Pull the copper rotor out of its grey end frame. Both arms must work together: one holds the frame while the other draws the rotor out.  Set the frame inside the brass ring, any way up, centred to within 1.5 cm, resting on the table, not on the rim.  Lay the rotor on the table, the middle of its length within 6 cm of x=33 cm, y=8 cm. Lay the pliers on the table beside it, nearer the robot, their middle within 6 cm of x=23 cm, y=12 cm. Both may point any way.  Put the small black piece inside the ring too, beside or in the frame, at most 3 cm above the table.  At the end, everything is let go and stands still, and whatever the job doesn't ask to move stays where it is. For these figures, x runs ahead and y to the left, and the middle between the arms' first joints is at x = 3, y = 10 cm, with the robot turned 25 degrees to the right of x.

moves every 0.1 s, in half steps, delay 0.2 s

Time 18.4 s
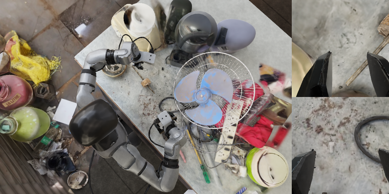C582 R515721253466579552584500555077e514681187 L495718322532594489478496403040e442677315

R534480435504502495500 L573496504500496484500
R536480433 L574496505502496486500
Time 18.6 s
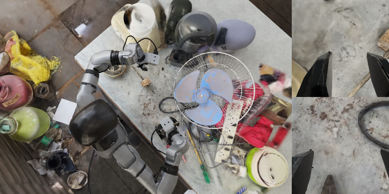C582 R516721248466578552584501554080e511679183 L500719321534593488478496402040e445678314

R537480432501502493500 L574498503502498486500
R537482429501504496500 L566502506503496484500
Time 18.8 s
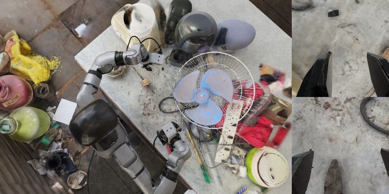C582 R519720240466578553585501553080e507677179 L507720321538592488480496402040e451679312

R534486429498504496500 L553504508502494486500
R529488435 L543504508502494486500
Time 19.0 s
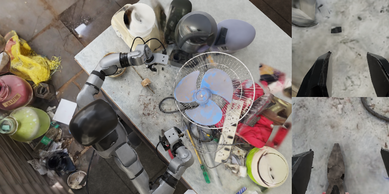C582 R521719235467578553585500553080e505677177 L512721321540591488480496402040e454680310

R521492447497502497500e485478490 L533504502501496490500
R515496455497504497500e489472491 L520498501504498493500
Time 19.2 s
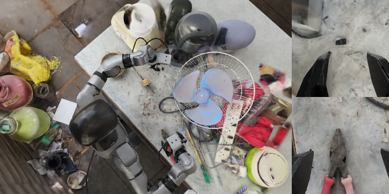C582 R524718229468579553586500551080e502678175 L516722322544589489483497402040e457681309

R511496465497504500500 L511494499
R511494475501504498500 L507494498
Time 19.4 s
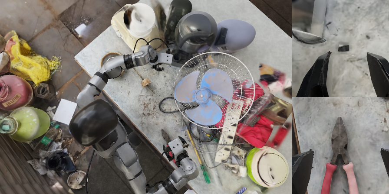C582 R525718224469580552586500551080e501677174 L518722323546588490484497401040e458682308

R508496478498504499500 L507494495
R505498478e496476499 L507494495
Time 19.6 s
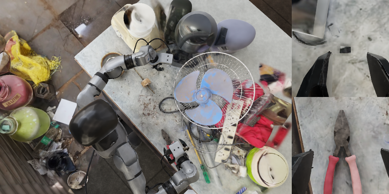C582 R526718222470580552586499550080e500675173 L518723323547588491485498401040e458682308

R505500478496504502500e498470499 L507494495
R504498483 L505494497
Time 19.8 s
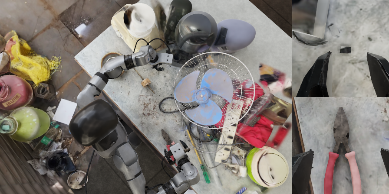C582 R527717220471581552587499550080e500674173 L519723323547588491485498401040e458682308

R506496487500504500500 L504494498
R504498485 L501496498
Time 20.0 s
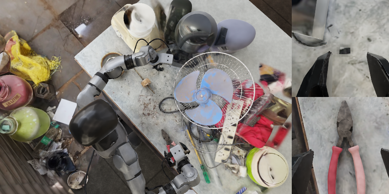C582 R527718218471581551587501549080e500672173 L519722323547588491484499401040e458682308

R502500488
R502502491e500484500
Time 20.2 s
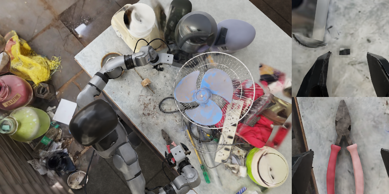C582 R528717217472581551587500549080e500672173 L519722322548587491484499401040e458682308

R501502493e500484500
hold
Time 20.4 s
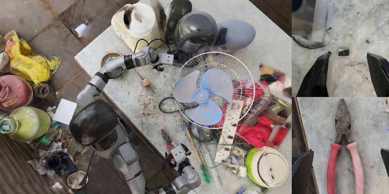C582 R528717216472582550587500549080e500671173 L519722322548587491483499401040e458682308

hold
hold
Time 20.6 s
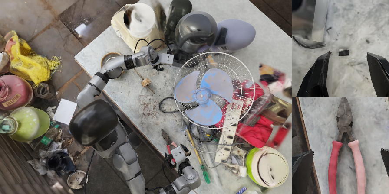C582 R528718216472582550587501549080e500670173 L519722322548587491484499401040e458682308

hold
hold
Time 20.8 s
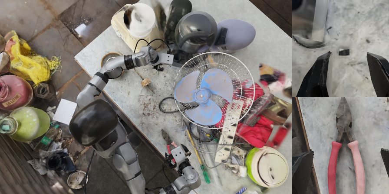C582 R528717216472582550588501548080e500670173 L519722322548587491484499401040e458682308

hold
hold
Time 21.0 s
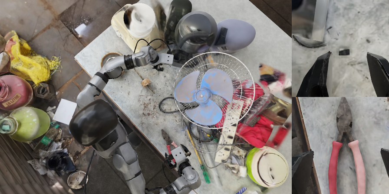C582 R528717216472581551588501548080e500670173 L519722322548587491484499401040e458682308

R500522500 L503516505500500500494
R500542503 L505530507500500500494
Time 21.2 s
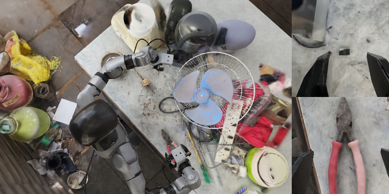C582 R528717216472581551588501548080e500670173 L519722322548587492484499401040e458682308

R497542500 L505530507
R494542495 L502528504
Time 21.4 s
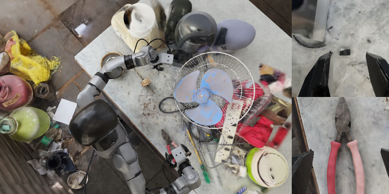C582 R529720217472581552588499548080e500671174 L520723323548587491484499401035e459682307

R495538496 L502524501
R497536497e510502506 L500526500
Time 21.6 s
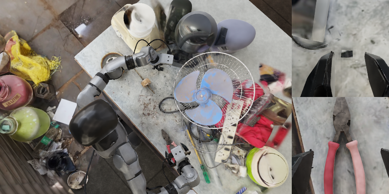C582 R528722217472581552588500548080e501671174 L520725323548587491484499401034e459683307

R494534495e506502505 L501520498
R494524495 L501514498
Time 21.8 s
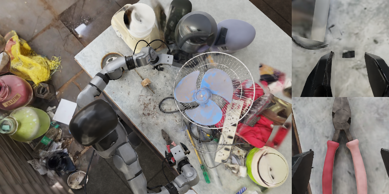C582 R529725217472581551588500548080e502672174 L520727323548587491484499401034e459684307

R496518502 L501514498
R496520499 L501516498
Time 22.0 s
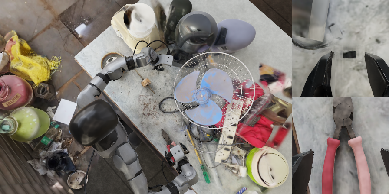C582 R528727217472582551588500548080e502672175 L520728324548587492484499401034e459685307

R494522498 L501518498
R494522498 L501518496
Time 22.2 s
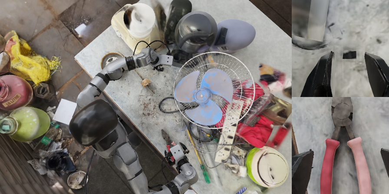C582 R529729217472581551588500548080e503673175 L520729324548587492484499401034e459685306

R494520498 L500516497
R497514497 L501510496
